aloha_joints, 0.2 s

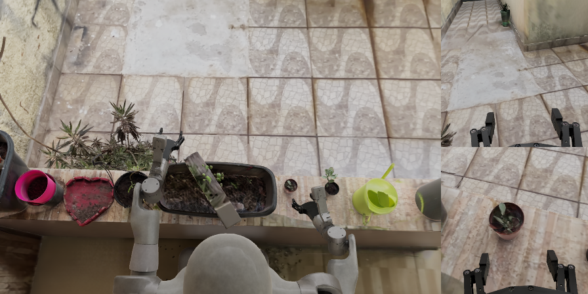R joints -34 22 15 -111 10 30 27, 350 -316 98, 71 22 -67, 30 -95 0, 70. L joints 0 9 1 -102 -7 26 -6, 566 214 257, 96 -15 -25, -16 -99 -1, 71. Camera 59 26 1398, 37 0 -93, 1 -100 1
[-0.005, 0.158, 0.026, -1.779, -0.131, 0.453, -0.113, 1.00, -0.589, 0.390, 0.264, -1.944, 0.177, 0.526, 0.470, 0.99]

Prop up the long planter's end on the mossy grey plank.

[-0.005, 0.158, 0.026, -1.779, -0.131, 0.453, -0.113, 1.00, -0.571, 0.393, 0.243, -1.946, 0.170, 0.541, 0.468, 1.00]
